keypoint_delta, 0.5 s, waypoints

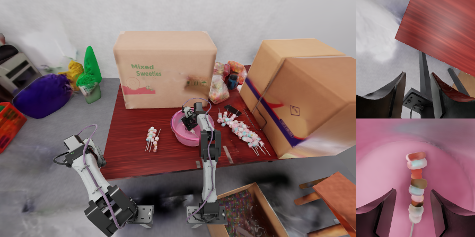R 100 851 657, -41 81 43, 74 1 67, 53. L -390 725 291, -23 91 35, 83 -1 56, 38. Camera 889, 2 76 65, 100 -2 0

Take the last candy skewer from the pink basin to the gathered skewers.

R502513502498499502507498505 L500500500504500502497500497
